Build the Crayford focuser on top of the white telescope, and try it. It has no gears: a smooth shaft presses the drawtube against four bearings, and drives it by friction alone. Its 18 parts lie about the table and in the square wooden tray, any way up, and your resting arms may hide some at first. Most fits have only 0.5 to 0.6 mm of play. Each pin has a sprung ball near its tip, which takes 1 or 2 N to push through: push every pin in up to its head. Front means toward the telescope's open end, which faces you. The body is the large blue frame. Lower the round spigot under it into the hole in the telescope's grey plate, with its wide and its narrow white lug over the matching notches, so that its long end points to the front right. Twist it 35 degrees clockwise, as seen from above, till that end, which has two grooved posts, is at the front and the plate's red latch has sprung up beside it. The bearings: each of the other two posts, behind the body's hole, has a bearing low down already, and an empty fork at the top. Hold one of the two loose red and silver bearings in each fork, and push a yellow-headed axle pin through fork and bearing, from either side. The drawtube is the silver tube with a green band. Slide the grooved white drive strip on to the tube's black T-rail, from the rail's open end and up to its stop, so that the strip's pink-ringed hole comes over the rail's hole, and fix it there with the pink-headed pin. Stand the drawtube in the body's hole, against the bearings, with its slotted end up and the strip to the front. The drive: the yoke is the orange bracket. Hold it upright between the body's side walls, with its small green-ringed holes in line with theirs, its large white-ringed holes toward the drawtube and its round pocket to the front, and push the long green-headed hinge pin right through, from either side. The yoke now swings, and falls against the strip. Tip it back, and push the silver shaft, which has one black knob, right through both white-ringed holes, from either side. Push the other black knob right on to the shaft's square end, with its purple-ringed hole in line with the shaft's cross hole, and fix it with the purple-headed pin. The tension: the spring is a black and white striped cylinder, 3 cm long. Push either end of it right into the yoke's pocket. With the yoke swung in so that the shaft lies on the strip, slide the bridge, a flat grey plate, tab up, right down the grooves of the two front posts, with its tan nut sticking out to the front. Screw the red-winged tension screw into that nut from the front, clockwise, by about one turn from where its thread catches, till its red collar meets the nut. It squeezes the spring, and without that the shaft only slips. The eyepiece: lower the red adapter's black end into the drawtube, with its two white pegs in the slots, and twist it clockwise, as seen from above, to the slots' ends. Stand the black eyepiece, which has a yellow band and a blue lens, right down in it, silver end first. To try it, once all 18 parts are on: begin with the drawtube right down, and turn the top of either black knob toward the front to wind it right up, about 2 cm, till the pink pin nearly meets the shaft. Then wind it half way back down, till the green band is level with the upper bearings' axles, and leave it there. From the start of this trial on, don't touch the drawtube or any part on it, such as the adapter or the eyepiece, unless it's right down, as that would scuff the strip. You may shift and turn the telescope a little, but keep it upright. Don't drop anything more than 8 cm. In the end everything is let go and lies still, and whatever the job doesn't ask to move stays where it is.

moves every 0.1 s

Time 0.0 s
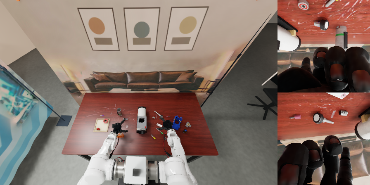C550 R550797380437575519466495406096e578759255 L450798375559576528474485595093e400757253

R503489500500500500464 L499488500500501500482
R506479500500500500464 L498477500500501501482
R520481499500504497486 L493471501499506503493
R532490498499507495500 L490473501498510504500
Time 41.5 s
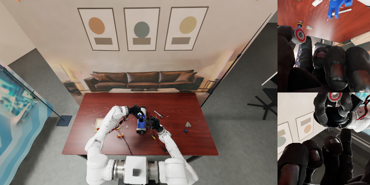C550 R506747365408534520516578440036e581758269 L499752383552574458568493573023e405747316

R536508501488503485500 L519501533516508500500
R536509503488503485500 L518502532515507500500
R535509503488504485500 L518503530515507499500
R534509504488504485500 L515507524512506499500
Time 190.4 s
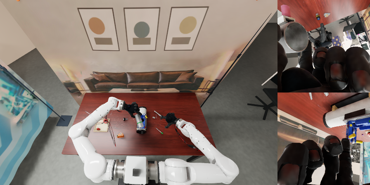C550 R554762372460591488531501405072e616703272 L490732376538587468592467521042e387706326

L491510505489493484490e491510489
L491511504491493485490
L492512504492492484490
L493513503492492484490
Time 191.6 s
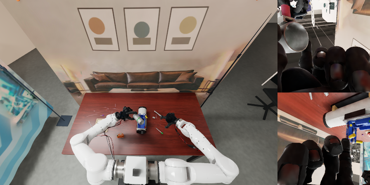C550 R554762372460591488531501405073e616703272 L485740378592529475538427556042e383726315

L499510499498492487490
L500508500499494489490
L500507500499495491490
L500505500499497496490
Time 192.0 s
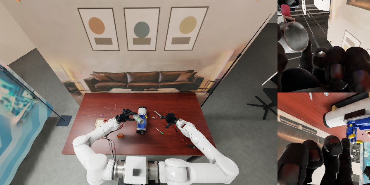C550 R554762372460591488531501405073e616703272 L485742378597516482523423559042e385731313

L500503500
hold
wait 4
Re499511497
Re497525491
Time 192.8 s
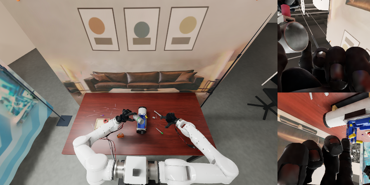C550 R554762372460591488531501405073e615706271 L485743378597516483523423560042e385732313

Re495534488
R502502499e493538487
R503504498e492535488
R504507497
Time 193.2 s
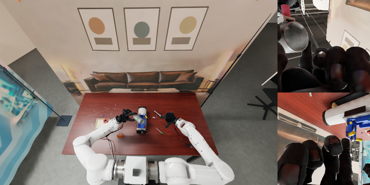C550 R553761372459590488532502405073e614715269 L485743378597516483523423560042e385732313

R506506497
R506504498
R504503498
R502501500
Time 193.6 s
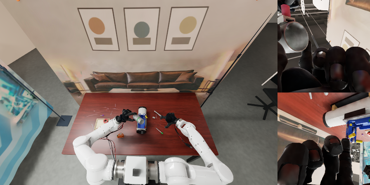C550 R554762372459591488531501405073e613718268 L484743378597516483523423560042e385732313

hold
hold
hold
hold
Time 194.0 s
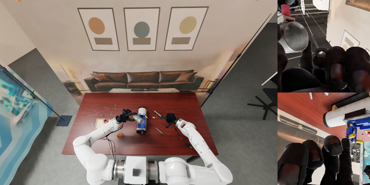C550 R554762372460591488531501405073e613719267 L484743378597516483523423560042e385732313

hold
hold
R497498497504499500486
R494495495507498500486
R488492492511497499494
